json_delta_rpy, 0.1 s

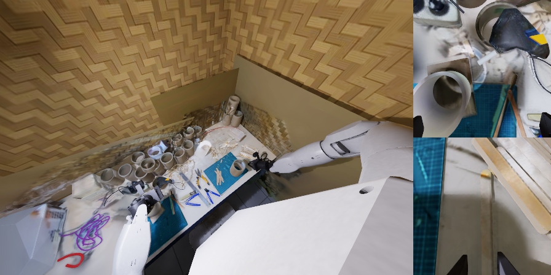R 277 -496 20, 64 17 -75, 2 -98 -20, 22. L 442 213 229, 42 0 -91, 0 -100 0, 89. Base. Head -35 56. Camera 184 14 944, 46 -33 -82, -58 -81 0

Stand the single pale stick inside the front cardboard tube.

{"right": {"position": {"x": 0.2, "y": -1.4, "z": -1.4}, "rotation": {"roll": -0.2, "pitch": 0.0, "yaw": -0.2}, "grip": 0.24}}
